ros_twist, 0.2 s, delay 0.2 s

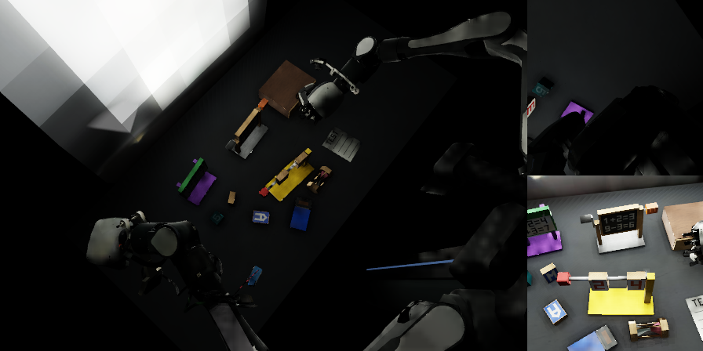R 486 -173 26, 9 0 -100, -3 100 0, 15, tips -48 -91 64, -48 -50 69, -30 -74 2, -42 -74 -12, -52 -71 -29. L 520 443 206, 14 -14 -98, 70 71 0, 57, tips 8 -111 80, 9 -28 81, 18 -73 14, 36 -72 6, 55 -70 -2. Camera 239 317 1011, 19 -21 -96, -76 -65 0

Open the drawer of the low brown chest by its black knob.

right_twist: {linear: {x: -0.124, y: -0.003, z: -0.003}, angular: {x: 0.00, y: 0.00, z: 0.00}}
right_gripper: {position: 0.000}
right_thumb: {thumb_x: 0.000, thumb_y: 0.000, thumb_z: 0.000}
right_index: {index_x: 0.000, index_y: 0.000, index_z: 0.000}
right_middle: {middle_x: 0.000, middle_y: 0.000, middle_z: 0.000}
right_ring: {ring_x: 0.000, ring_y: 0.000, ring_z: 0.000}
right_little: {little_x: 0.000, little_y: 0.000, little_z: 0.000}
left_twist: {linear: {x: 0.000, y: 0.000, z: 0.000}, angular: {x: 0.00, y: 0.00, z: 0.00}}
left_gripper: {position: 0.064}
left_thumb: {thumb_x: 0.000, thumb_y: 0.000, thumb_z: 0.000}
left_index: {index_x: 0.000, index_y: 0.000, index_z: 0.000}
left_middle: {middle_x: 0.000, middle_y: 0.000, middle_z: 0.000}
left_ring: {ring_x: 0.000, ring_y: 0.000, ring_z: 0.000}
left_little: {little_x: 0.000, little_y: 0.000, little_z: 0.000}
